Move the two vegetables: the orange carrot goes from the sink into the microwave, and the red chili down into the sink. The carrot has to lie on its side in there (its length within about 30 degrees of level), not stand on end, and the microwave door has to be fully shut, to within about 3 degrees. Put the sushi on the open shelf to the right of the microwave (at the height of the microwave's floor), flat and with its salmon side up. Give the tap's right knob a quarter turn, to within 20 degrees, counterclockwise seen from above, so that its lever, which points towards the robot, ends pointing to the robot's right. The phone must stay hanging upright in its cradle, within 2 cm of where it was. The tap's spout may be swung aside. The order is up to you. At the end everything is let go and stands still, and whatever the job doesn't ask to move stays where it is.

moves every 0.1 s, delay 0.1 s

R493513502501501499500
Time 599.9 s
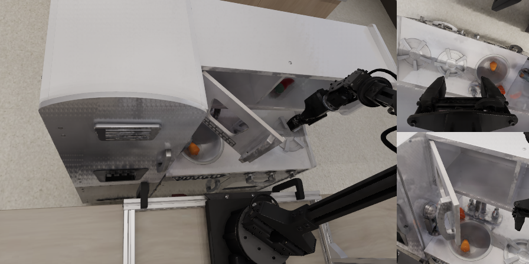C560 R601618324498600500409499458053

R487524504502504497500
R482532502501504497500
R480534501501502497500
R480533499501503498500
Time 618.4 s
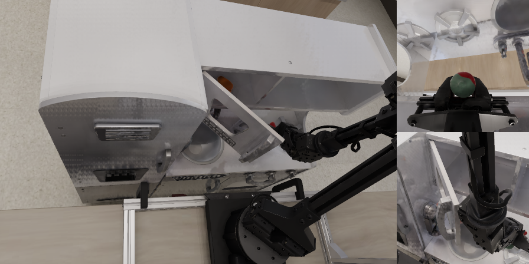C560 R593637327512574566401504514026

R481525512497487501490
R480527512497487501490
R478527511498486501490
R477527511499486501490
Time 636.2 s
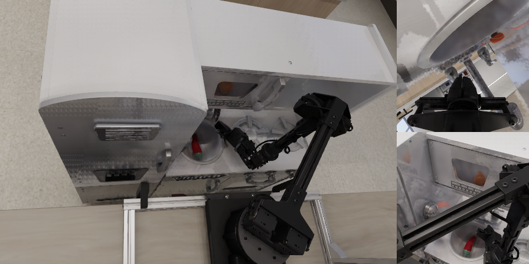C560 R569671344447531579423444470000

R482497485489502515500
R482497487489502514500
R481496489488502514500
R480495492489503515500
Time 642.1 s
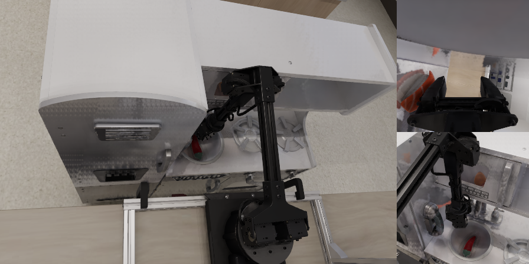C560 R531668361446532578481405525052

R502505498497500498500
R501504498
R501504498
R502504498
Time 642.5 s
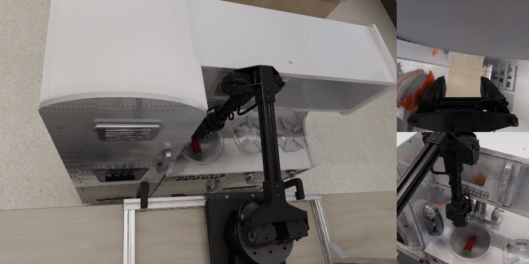C560 R531668361447534578480406527052

R502504498
R501504497
R501503498
R501503498
R501503498
R500502498
R500502498
R500502498
hold
R500502499
R501503499499500499500
R501503499
R501504498498500499500
R501504498
R500503498
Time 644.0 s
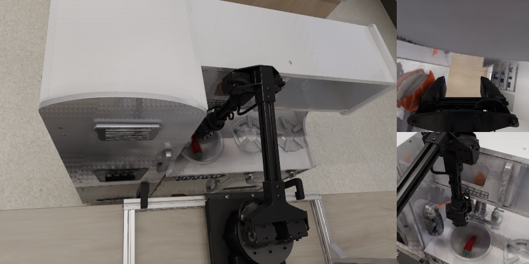C560 R531668361447534578480406527052

R500503498
R500503499
R500503498
R500503498
R501503498
R500503499
R500502499
R500503498
R500502499
R501502499
R500502498
R500502499
R500502499
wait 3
R500502498498500499500
R499504498
R499504498498500499500
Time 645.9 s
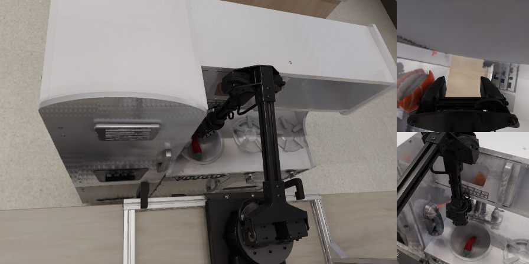C560 R531668361447535577479406528052

R500505497497500499500
R501504498
R501504498
R501504498
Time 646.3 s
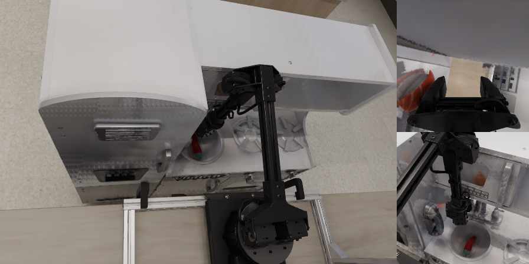C560 R531669362447536577478407529052

R500504497
R500504497
R500503498
R501504497
R500504497
R500503498
R500504497
R501504497
R501504497
R500504497
R501503494499499499500
R502504491499497499500
R503504487499496500500
R503503484498494500500
R503504486498496500500
R503504486498497500500
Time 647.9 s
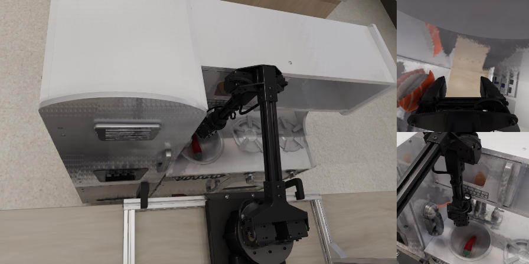C560 R531668360444536574477407528052

R503504485498496500500
R503504484498496499500
R503504485499496499500
R503504484498496500500
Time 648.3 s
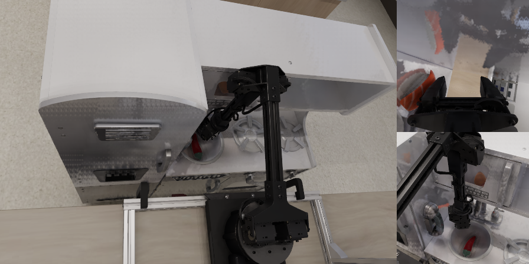C560 R532668357441536572475407526052

R503504484498496500500
R502504487498497500500
R501504490
R501505491
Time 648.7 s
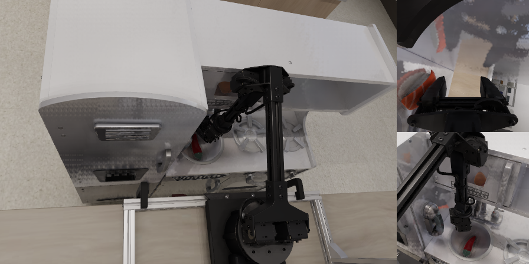C560 R532668355438536570474407525052

R501504491
R501504491
R500504493
R500504495
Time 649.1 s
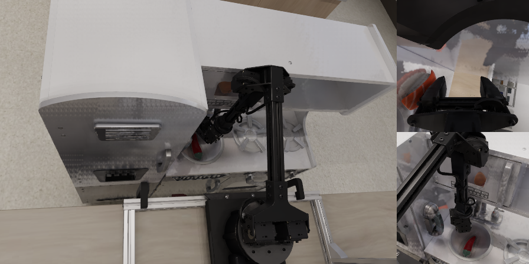C560 R533668355438536570475407525052

R500502496
R500503496
R500503496
R500503496
R500502496
R500503496
R500503496
R500503496
R500503496
R500503496
R502503494
R503503492499498499500
R503502491499497499500
R504503491498498500500
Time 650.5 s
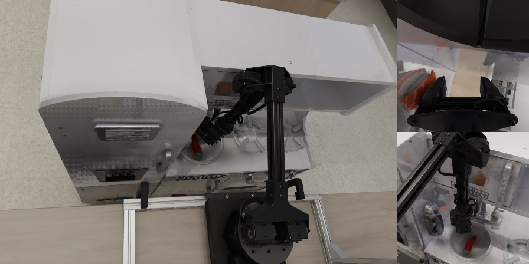C560 R533668353437536569474407524051

R502498494501499503500
R501493498504499505500
R500490500505500506500
R499487503507501506500
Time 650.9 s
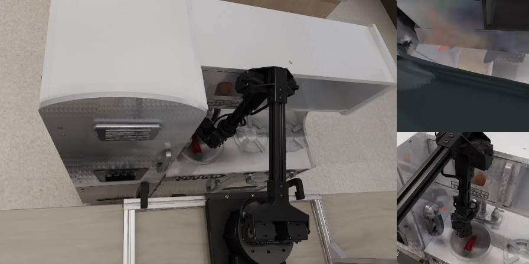C560 R534668351434533568476406523051

R498487507511501498500
R498487512514502490500
R500488516515503487500
R501489518516501485500
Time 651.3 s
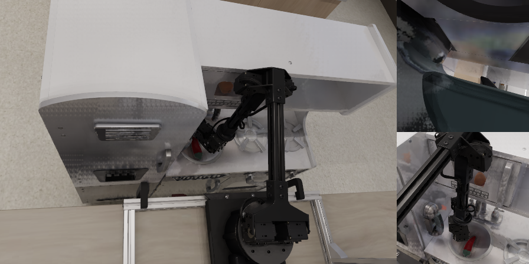C560 R534668349437532570469406515052

R503490513515498485500
R505492508515497486500
R507492502515496486500
R508492497514495487500
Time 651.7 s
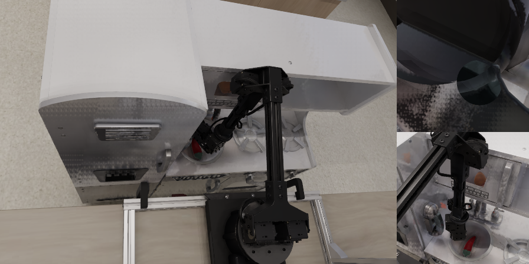C560 R534669348440536572447415498052

R511492497514495487500
R513492501515496486500
R513494506514496486500
R512495509514496486500
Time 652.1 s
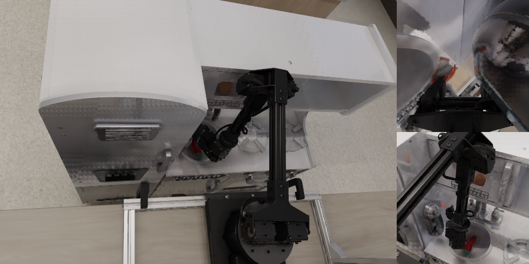C560 R539671343444540572430431484052

R512495512514495486500
R512496513514495485500
R512495515514494485500
R512495515513494485500
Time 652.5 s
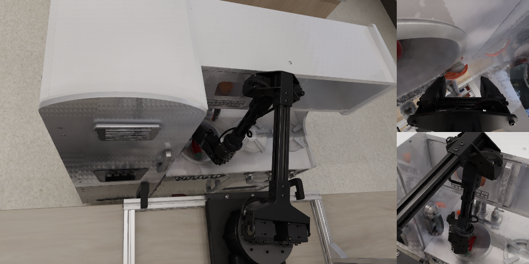C560 R544674342447544572418451470052

R513492515513493485500
R512490514513493487500
R509488515511496492500
R507489513510496493500
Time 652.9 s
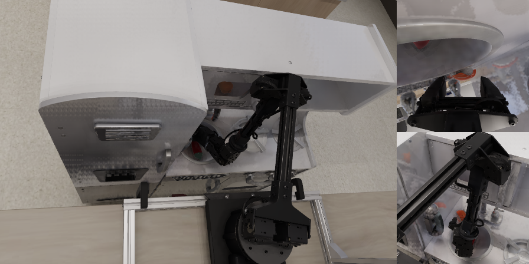C560 R548676341449549571414471457052

R507489512511494491500
R508488512511495490500
R508488511512494488500
R506489508512492486500
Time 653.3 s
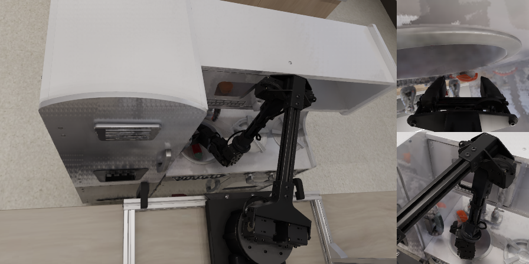C560 R550677340449551569415487448052

R504489511510495492500
R503488514507499499500
R503487516507500500500
R502487516507500500500
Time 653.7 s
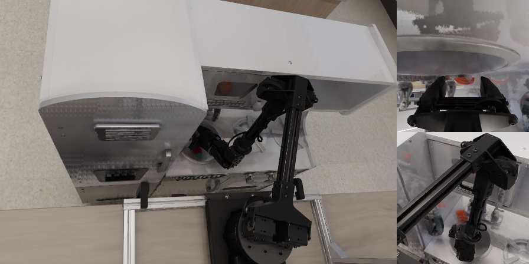C560 R550678338450553568418496443052

R502487516507500500500
R503487516507501500500
R502491512505500500500
R501494508503500500500
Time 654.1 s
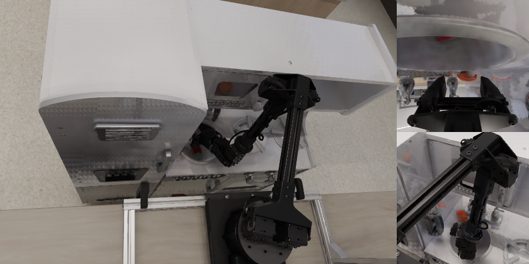C560 R551676339450552569418498443052

R500497504
R500498503
R500499503
hold
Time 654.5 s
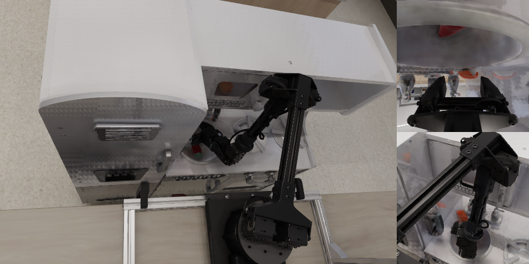C560 R551675340450551570418499442052

hold
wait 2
R494501506502501504500
R488501512503501507500
R484502512503500508500
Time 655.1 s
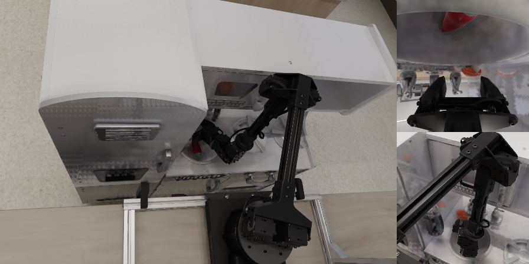C560 R551674344449547573418500443052

R480503508502500507500
R479504501501499505500
R479502497500498503500
R479502496500498503500
